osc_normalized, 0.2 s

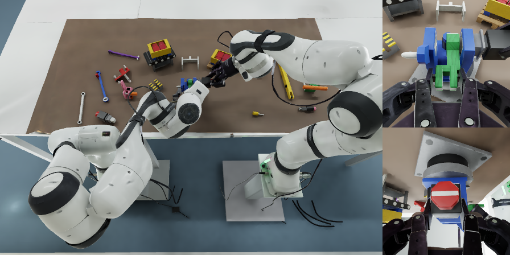R 342 -53 136, -1 70 -71, -100 -1 1, 39. L 278 39 129, 70 2 -71, 6 -100 2, 40. Camera -294 6 982, 42 2 -91, 1 -100 -2

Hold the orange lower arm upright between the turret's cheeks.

[0.000, -0.001, 0.002, 0.000, 0.000, 0.000, 1.00, 0.001, -0.014, 0.008, -0.006, -0.002, -0.004, 0.99]
